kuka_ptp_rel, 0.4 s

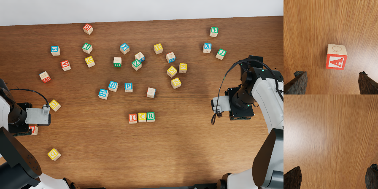R joints -11 95 65 -62 0 -102, 272 -302 99, -3 0 -100, 100 1 -3, 58. L joints 32 101 67 -54 -5 117, 257 431 73, -2 9 -100, -99 -10 1, 62. Camera 24 20 910, 37 -1 -93, -4 -100 -1

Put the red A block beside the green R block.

R: PTP_REL {A1 -0.04, A2 0.00, A3 0.02, A4 0.06, A5 0.00, A6 -0.04}
R: GRIP(58.4)
L: GRIP(61.5)
